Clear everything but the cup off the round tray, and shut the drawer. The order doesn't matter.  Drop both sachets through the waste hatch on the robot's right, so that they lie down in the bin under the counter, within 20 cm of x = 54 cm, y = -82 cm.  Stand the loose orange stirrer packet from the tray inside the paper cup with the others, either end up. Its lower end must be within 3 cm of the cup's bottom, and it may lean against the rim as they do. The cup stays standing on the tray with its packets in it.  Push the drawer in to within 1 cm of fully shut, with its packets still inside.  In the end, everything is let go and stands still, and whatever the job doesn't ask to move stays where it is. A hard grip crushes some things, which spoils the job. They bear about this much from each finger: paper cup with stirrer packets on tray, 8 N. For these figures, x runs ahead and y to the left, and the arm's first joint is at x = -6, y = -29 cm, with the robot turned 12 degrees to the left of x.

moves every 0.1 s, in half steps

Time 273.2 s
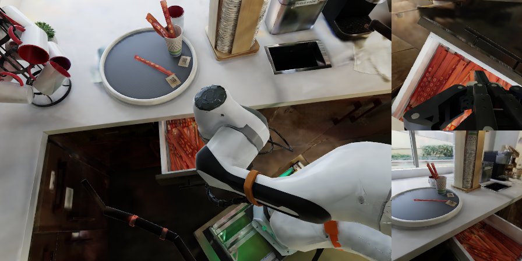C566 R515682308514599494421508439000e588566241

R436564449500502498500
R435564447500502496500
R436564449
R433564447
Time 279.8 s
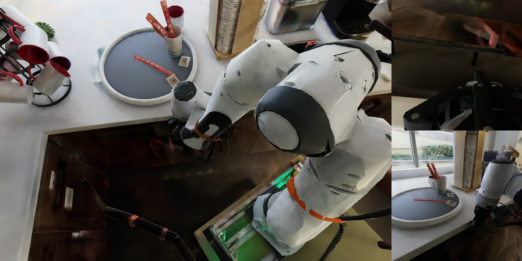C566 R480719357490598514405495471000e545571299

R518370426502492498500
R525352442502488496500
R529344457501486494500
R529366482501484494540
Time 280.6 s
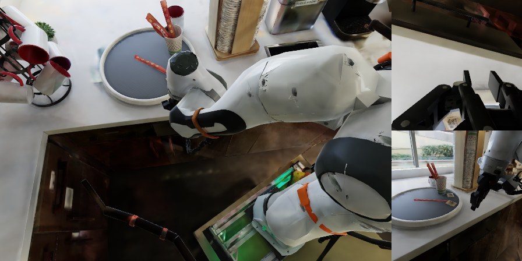C566 R479685363488597521409497459032e557562280

R487492555494486495534
R479500560492486497525
R475506560492486497517
R473508562492486497508
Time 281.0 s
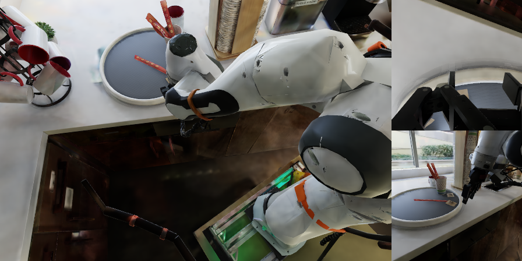C566 R477683376487597522411499454062e555564286

R471508563492486497500
R469506561492488497500
R467504561494486497500
R465502561494486497500
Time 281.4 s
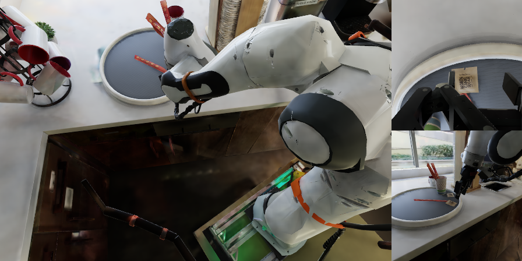C566 R474682390487596523414500450062e551567295

R466502555494486497500
R471504533492490497500
R474506524492490499500
R475506516492490499500
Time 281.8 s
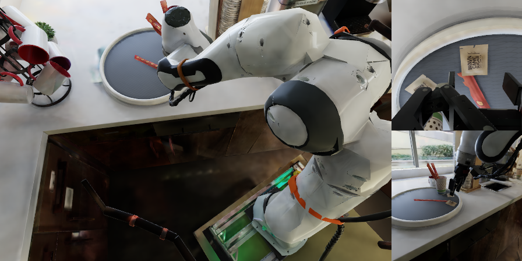C566 R472681400486596524416501446062e548571301

R477504510492490499500
R478504506490492499500
R478504498490492499500
R479504492490494499500
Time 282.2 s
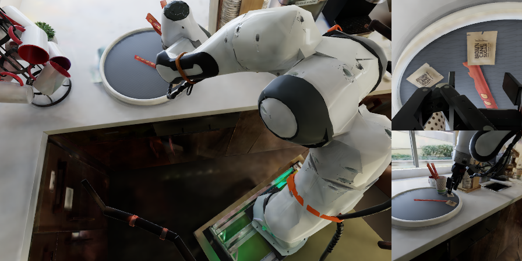C566 R471681406486596524417502444062e547573305

R479504488490494499500
R479504486490494499500
R481504486490494499500
R483504485490494499500
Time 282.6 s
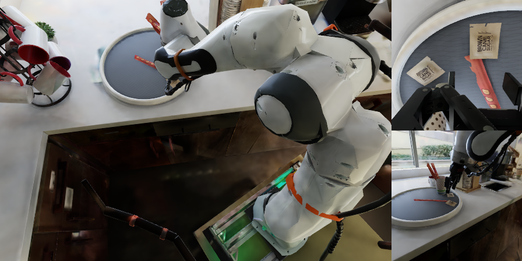C566 R470681409486596524418502443062e546574307

R484506479490494499500
R484506473490496499500
R485506469490496499500
R485506465490496499500
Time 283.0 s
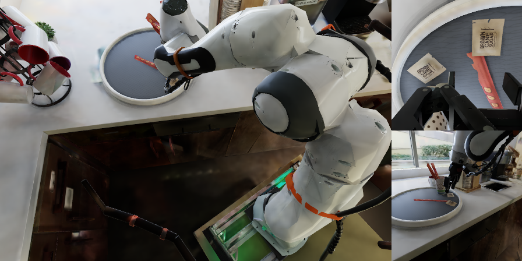C566 R470681411486596524418502443062e546575308

R487506465490496499500
R487504465490496499500
R485502469492496501500
R486500475494498501500
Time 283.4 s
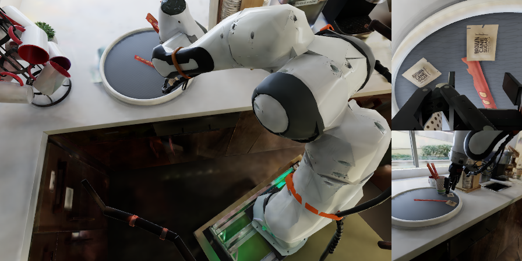C566 R468682408486597521419501442062e545575308

R493498485
R499496492
R502496498
R504496500
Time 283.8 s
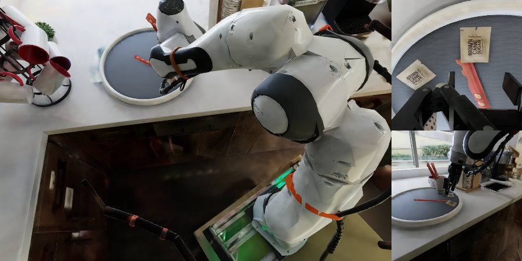C566 R467682406486597519419500442062e545575307

R504496500
R504498500
R504498500
R504498500
R504498500
R504500500
R504500500
R504502498
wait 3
R496530500500494500500
R490554503500490502500
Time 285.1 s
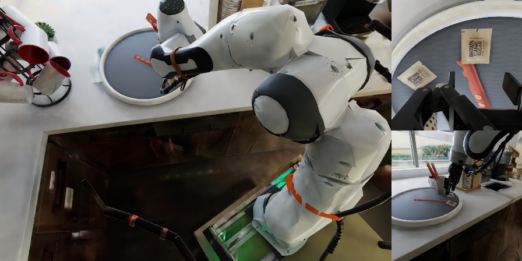C566 R468683406486597519419500441062e545575308

R485568507500486502500
R481574514502490504500
R481570516502494504500
R481560516502496504500
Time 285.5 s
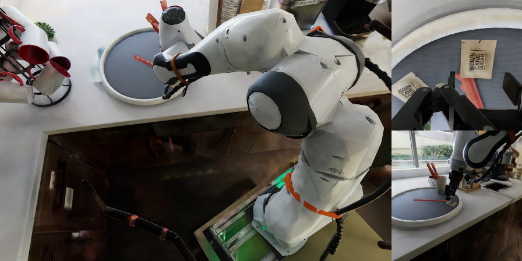C566 R468691405486598517422500438062e544577310

R483548515504498504500
R485532517504498504500
R487528517504498504500
R487526517504498504500
